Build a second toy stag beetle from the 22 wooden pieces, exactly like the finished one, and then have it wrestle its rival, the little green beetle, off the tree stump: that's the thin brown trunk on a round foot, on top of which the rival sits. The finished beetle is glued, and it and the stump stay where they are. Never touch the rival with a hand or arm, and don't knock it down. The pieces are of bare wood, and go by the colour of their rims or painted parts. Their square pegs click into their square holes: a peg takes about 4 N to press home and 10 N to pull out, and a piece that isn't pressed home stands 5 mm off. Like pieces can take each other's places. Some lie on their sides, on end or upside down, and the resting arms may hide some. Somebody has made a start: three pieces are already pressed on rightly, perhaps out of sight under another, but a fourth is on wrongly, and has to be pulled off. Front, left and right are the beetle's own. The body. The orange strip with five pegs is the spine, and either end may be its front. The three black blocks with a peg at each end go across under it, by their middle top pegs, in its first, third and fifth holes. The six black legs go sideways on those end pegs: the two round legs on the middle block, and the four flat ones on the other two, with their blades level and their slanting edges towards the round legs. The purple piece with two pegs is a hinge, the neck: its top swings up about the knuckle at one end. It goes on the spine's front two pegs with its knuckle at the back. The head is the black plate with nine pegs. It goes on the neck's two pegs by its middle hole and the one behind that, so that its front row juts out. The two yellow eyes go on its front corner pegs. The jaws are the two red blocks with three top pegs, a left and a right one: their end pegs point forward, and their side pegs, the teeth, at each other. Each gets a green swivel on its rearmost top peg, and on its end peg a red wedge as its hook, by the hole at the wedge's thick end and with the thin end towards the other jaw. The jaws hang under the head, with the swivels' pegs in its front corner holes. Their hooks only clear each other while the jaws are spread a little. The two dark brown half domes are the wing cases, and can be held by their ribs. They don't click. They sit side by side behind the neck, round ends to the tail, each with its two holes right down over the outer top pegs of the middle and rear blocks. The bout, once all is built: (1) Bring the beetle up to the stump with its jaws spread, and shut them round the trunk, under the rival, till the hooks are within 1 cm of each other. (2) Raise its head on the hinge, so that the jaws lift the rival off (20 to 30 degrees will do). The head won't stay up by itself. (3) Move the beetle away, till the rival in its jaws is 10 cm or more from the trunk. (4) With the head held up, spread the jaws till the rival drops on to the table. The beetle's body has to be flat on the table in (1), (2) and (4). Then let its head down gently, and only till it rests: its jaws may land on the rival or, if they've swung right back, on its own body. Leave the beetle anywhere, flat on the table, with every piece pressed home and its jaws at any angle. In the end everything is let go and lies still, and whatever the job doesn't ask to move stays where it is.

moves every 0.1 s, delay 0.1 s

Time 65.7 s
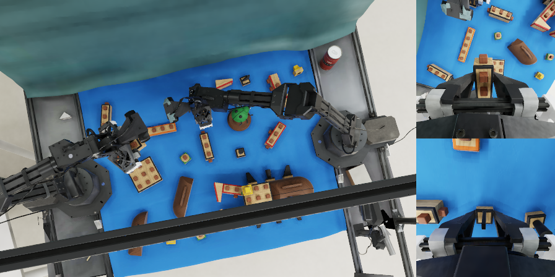C578 R490849345502600499473502596030 L440785302529594518554499416031

R498498502
R499499502
R498498502
R498498501
R498498501
R498498502
R498499502
R498498502
R499498502
R498497503
R498499501
R498498502
R498498501
R499498502
hold
R499498502
R499499501
R499499502
R499498502
hold
R499498502
R499498502
R499499502
R499498502 L485502493497498501490
R499498502 L471504486495495502490
R499498502 L466516480485487508490
R499498501 L468525478476481512490
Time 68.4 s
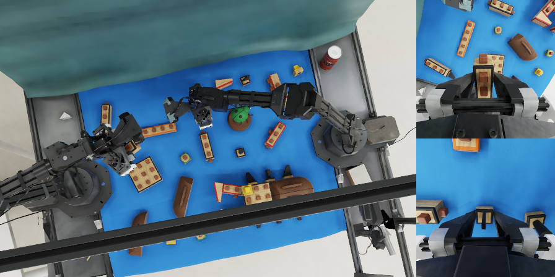C578 R490849345502600499473502596030 L435786298527595514558496418031

R499498503 L479531480469476516490
L488531481466474518490
R499498502 L497526484464472518490
R499499502 L502523486464472518490
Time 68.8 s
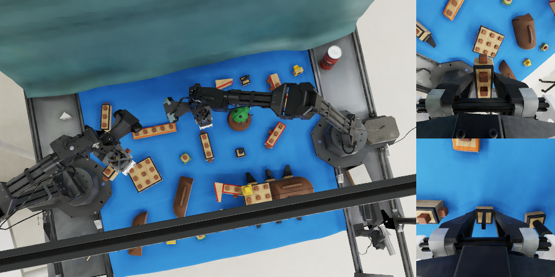C578 R490849345502600499473502596030 L429795292509598484581483443031

R498487502 L507518490464472517490
R499478502 L509515493464472517490
R497463500 L513511497464472517490
R492447499500500505490 L515507501464472516490
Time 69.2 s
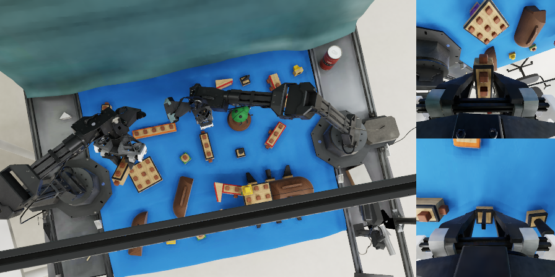C578 R491848345504600498473503596030 L432802289502584446598487483031

R483435489499498511490 L519504507464473515490
R476429481498497516490 L522501513463473514490
R473424471497495520490 L527502520463474514490
R473421463496494521490 L529502527463474513490
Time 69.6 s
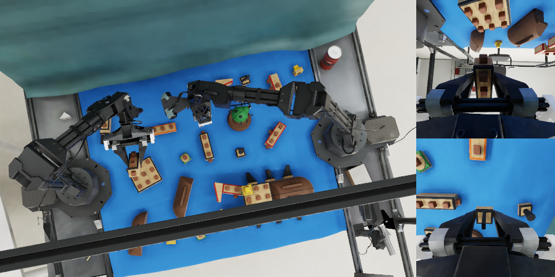C578 R488831342495600496472503596030 L439804292512555417598508519031

R475418460496493522490 L532505533466477511490
R478417460496493523490 L534507537469479509490
R483420461495493522490 L534509533476485506490
R485420462495493522490 L533510528483489503490
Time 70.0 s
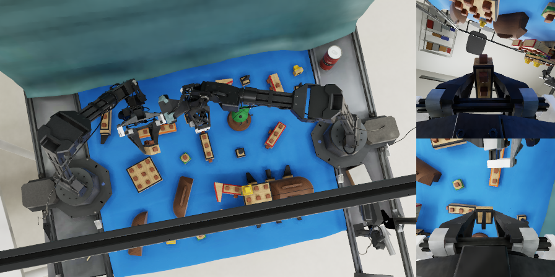C578 R481809330474596489464501593030 L451809304531524408586534538031

R489427464495493520490 L529508520490494501490
R492432465495494519490 L526506512494498500490
R490459473497495514490 L516500505497500499490
R486482481498497511490 L508496500
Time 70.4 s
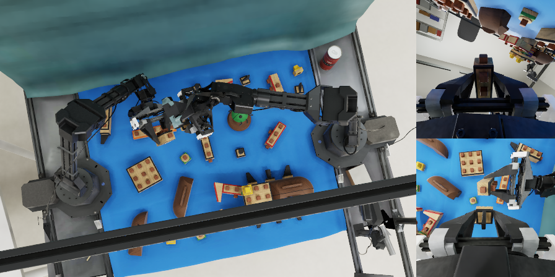C578 R478790319458589481458500591030 L460814312538514408582541540031

R485498489499498507490 L503493499
R486508492499499504490 L502492499
R491510495 L500493499
R495509494 L501492498
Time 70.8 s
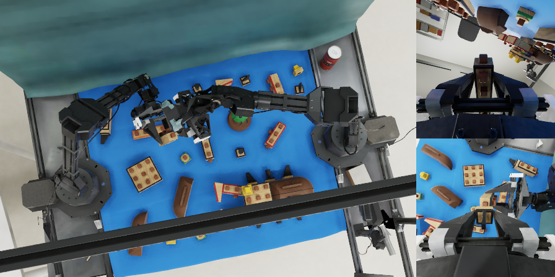C578 R474788316451585479457497590030 L461814312537513408582541540031

R497503495 L501492498
R498504496 L501492499
R499502494 L500492499
R498503495 L500492498
R498503495 L500493498
R498502493 L501492498
R498503495 L500492498
R498504495 L500493498
R498502495 L500492498
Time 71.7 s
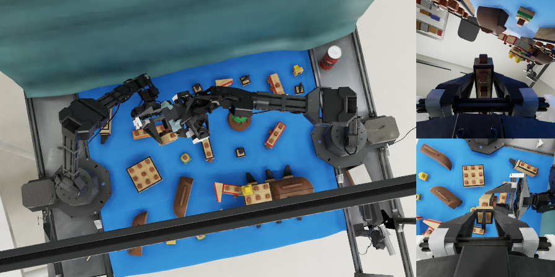C578 R473789316451585479457497590030 L461814312537513408582541540031

R498500495 L500492499
R499500497 L500492499
R498501497 L500493499
R499500498 L500494498
R499501496 L500494498
R499501497 L500493498
R499501497 L500493498
R499500497 L500493498
R499500497 L500493498
R499501497 L500493499
R499500497 L500493498
R499501497 L500493498
R499500497 L500493499
R499501497 L500494498
R498502498 L499493499
R498506500500498501490 L500494498
R496508501 L500493499
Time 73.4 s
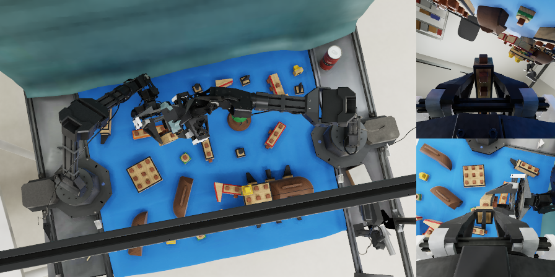C578 R473790316451585479456497590030 L461814312538513408582541539031

R496509503500498500490 L500493499
R498507502 L499494499
R497506503 L500493498
R497505503500499501490 L501493499
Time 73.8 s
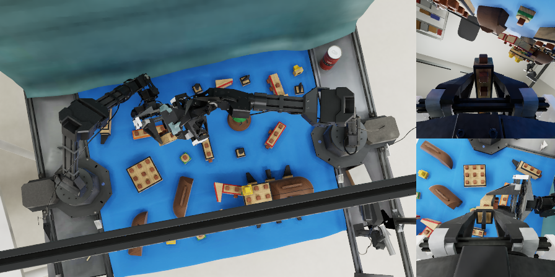C578 R472792315452585478453496588030 L461814312538513408582541539031

R497509504 L500493499
R497510504 L500493498
R497506503500500500490 L500493498
R498506500 L500493499
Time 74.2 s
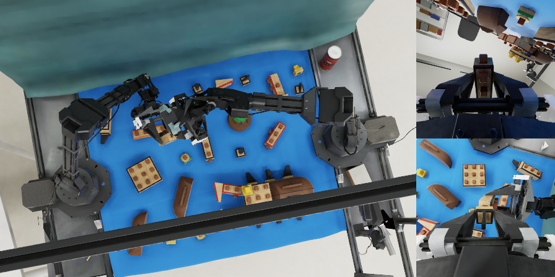C578 R471794316451584477452496588030 L461814312538513408582541539031

R498505500 L500493499
R497503499 L500493498
R497504498 L500494499
R497503496500499501490 L500495499
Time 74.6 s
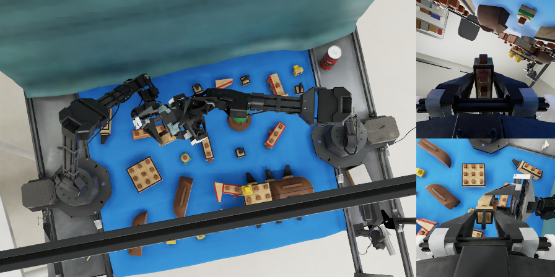C578 R471795316452585477452496588030 L461814312538512408582541539031

R496503498 L500496499
R496502497 L500495498
R496504496 L500495499
R496502497 L500495499
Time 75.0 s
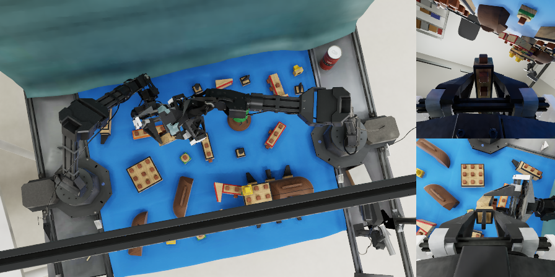C578 R470796316451584478452495587030 L461814312538512408582541539031

R495501496 L500495499
R495498496 L500495498
R494500496 L500495499
R500500500500500500490 L500495499
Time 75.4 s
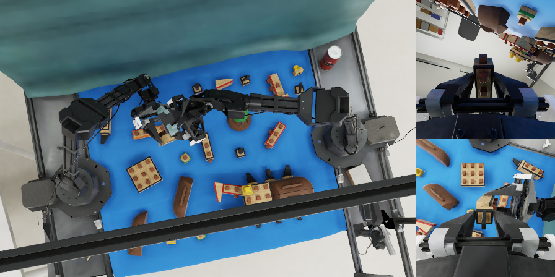C578 R470798316452585477452496587030 L461814312537512408582541539031

L501495499
L501495500
L501494500
R499501497499501499490 L501495500
R499500494498501499490 L501495500
R498500491 L501495499
R498499486498500500490 L501495500
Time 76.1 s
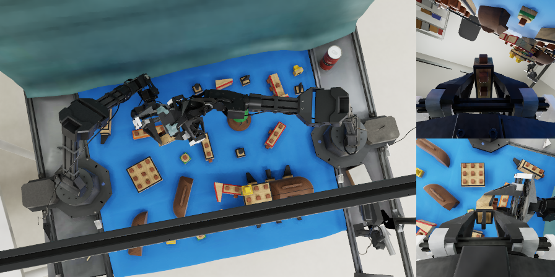C578 R470798316452585477452497588030 L461814312537513408582542539031

R498500484 L501495500
R497498481 L501495500
R497498480 L501494500
R497499478 L501494501
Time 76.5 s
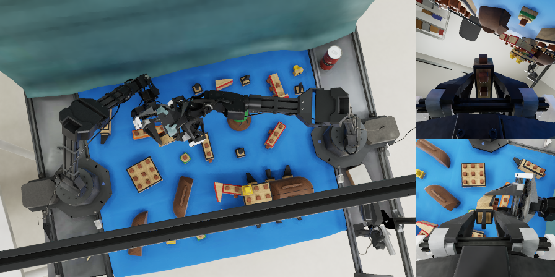C578 R470798315452585477453497588030 L461814312536513408582542538031

R497498479 L501494501
R497498480500497501490 L501495501
R497495482499497501490 L501495502
R498496482 L501495502
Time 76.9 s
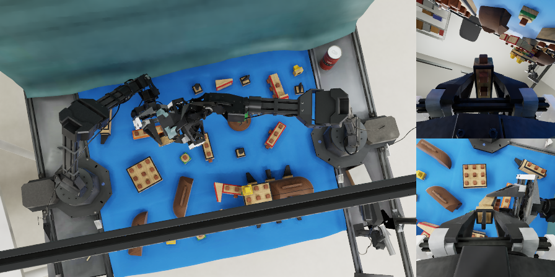C578 R470798314452585477454498589030 L461814312536513408583542538031

R497496480500497501490 L501496502
R497496484502499500490 L500496501
R497497483504499499490 L500496501
R497498485506500498490 L500496502
R496499486506500498490 L501496502
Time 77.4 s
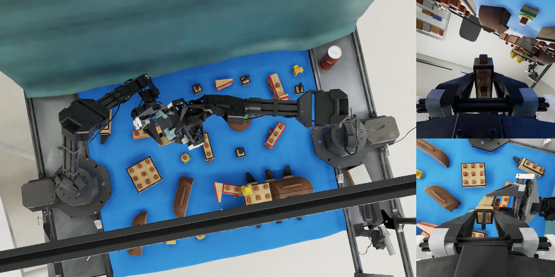C578 R470797313453586481455495589030 L461813312536513408583541538031

R496499487506500498490 L501497501
R496500488507500498490 L500496502
R496501489507501498490 L501497501
R496500491507501499490 L500497502
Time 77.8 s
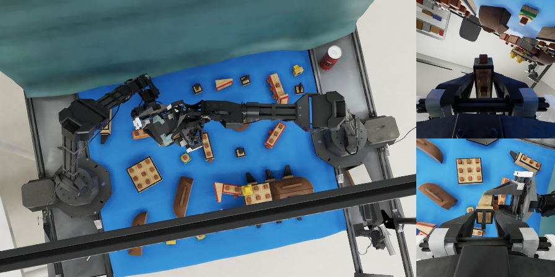C578 R470797314456589490458490590030 L461813312536513408583541538031

R497500491505500499490 L501496502
R497500490 L501496501
R497499491 L501496501
R497498490 L501497501
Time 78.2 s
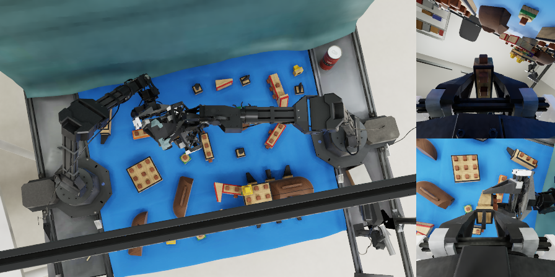C578 R470797314457590495460486591030 L461813312536513408583541538031

R500500500500500500490 L501497501
R500500500 L501497501
L501496501
L501496501
L501496500
L500496501
L501497501
L501497501
L501497501
R499499498 L501497501
L501496501
L501497501
L500497501
L500496501
L501496501
L500497501
R498501499 L501497501
R498504500501500501490 L501496501
R497507500 L500496501
R497508499 L501496500
R498510499501500500490 L502496500
